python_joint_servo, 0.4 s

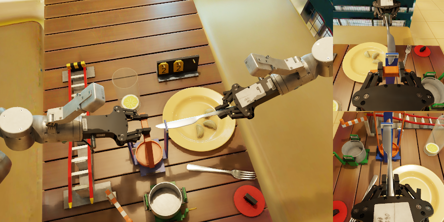R joints 76 56 -86 -82 55 2 69, 430 -119 200, -8 86 -50, 100 9 0, 13. L joints -72 61 88 -91 -67 -3 -56, 419 78 221, 4 -96 -29, -100 -4 1, 28. Camera 113 78 809, 49 -9 -87, -18 -98 0
right.servo_j([1.332, 0.980, -1.500, -1.424, 0.967, 0.035, 1.200])
right.gripper.move(0.013)
left.servo_j([-1.260, 1.066, 1.543, -1.594, -1.172, -0.059, -0.974])
left.gripper.move(0.028)

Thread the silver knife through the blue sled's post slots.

right.gripper.move(0.000)
left.servo_j([-1.295, 0.885, 1.529, -1.327, -1.179, -0.060, -1.076])
left.gripper.move(0.000)
